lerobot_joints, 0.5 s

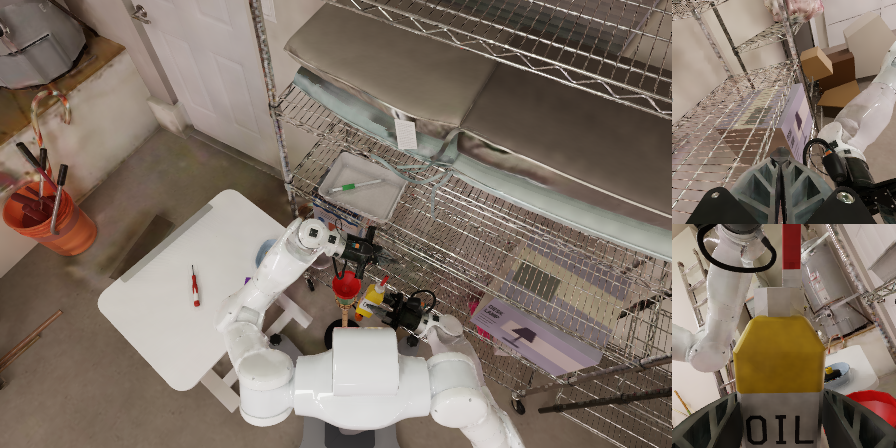R joints -116 -56 83 -106 50 -2 60, 282 -50 118, 34 91 22, 88 -23 -42, 46. L joints 46 -64 -55 -109 -22 28 -69, 333 -105 303, -16 -92 -37, -91 28 -32, 0. Camera -100 42 1297, 49 1 -87, 1 -100 -1
{"right_j1.pos": -116.0, "right_j2.pos": -56.4, "right_j3.pos": 83.1, "right_j4.pos": -106.0, "right_j5.pos": 50.0, "right_j6.pos": -1.6, "right_j7.pos": 60.4, "right_grip.pos": 52, "left_j1.pos": 45.9, "left_j2.pos": -63.7, "left_j3.pos": -54.8, "left_j4.pos": -109.5, "left_j5.pos": -21.7, "left_j6.pos": 27.9, "left_j7.pos": -68.9, "left_grip.pos": 0}

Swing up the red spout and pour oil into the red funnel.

{"right_j1.pos": -120.9, "right_j2.pos": -52.5, "right_j3.pos": 95.7, "right_j4.pos": -110.6, "right_j5.pos": 51.4, "right_j6.pos": -7.4, "right_j7.pos": 61.9, "right_grip.pos": 0, "left_j1.pos": 45.8, "left_j2.pos": -63.5, "left_j3.pos": -54.7, "left_j4.pos": -109.5, "left_j5.pos": -21.9, "left_j6.pos": 27.9, "left_j7.pos": -68.8, "left_grip.pos": 0}
